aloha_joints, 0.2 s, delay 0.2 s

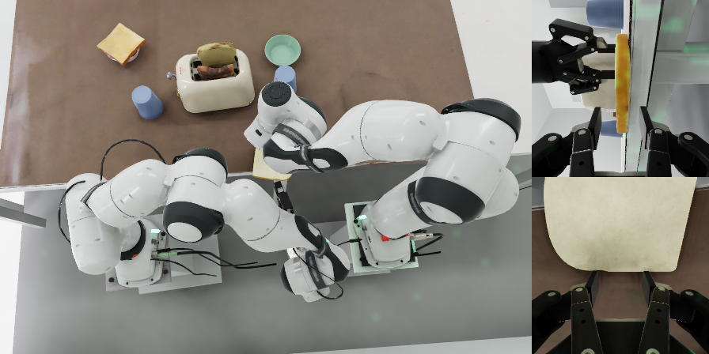R joints 29 -11 25 -152 8 144 -125, 245 -67 20, 0 0 -100, 11 99 0, 50. L joints -82 50 -34 -107 77 56 -71, 108 -70 12, 97 26 0, 0 0 -100, 42. Camera -178 -26 1145, 27 -1 -96, -7 -100 -1
[-1.428, 0.870, -0.593, -1.861, 1.341, 0.974, -1.243, 0.48, 0.508, -0.194, 0.434, -2.657, 0.135, 2.509, -2.180, 0.57]

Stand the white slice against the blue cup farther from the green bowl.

[-1.428, 0.870, -0.593, -1.861, 1.341, 0.974, -1.243, 0.48, 0.508, -0.202, 0.434, -2.665, 0.154, 2.513, -2.196, 0.57]
